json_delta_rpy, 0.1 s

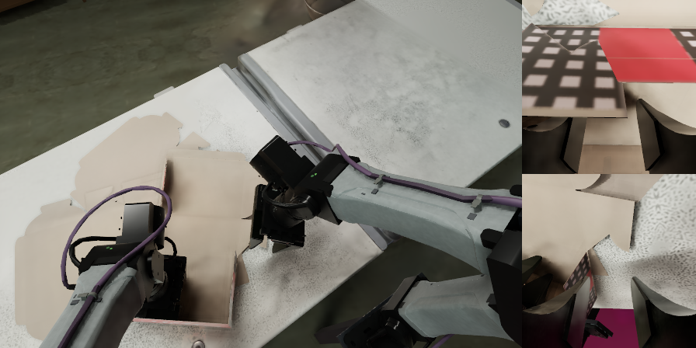R 246 -102 54, 23 28 -93, -57 -74 -36, 43. L 264 83 19, 11 11 -99, 81 -59 2, 52. Camera 99 -1 685, 39 -25 -89, -54 -84 0

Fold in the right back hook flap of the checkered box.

{"right": {"position": {"x": 4.2, "y": -3.2, "z": -2.2}, "rotation": {"roll": 0.0, "pitch": -0.1, "yaw": 0.1}}, "left": {"grip": 0.60}}
